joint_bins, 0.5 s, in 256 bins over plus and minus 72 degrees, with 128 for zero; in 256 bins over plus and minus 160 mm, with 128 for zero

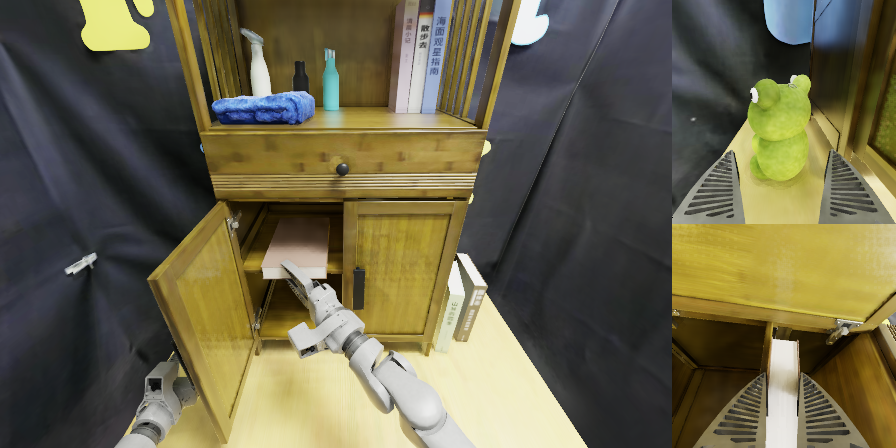R joints -52 -10 -32 -97 -90 6 -9, 586 147 378, 76 64 12, -17 2 98, 40. L joints 69 31 7 -71 -33 -24 -4, 551 411 119, 97 0 -26, 0 -100 0, 119. Base. Camera 52 23 822, 87 0 -50, 0 -100 -1

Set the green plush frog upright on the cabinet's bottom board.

120 124 130 116 129 128 136 119 101 120 134 159 131 126 120 255 128 128 128
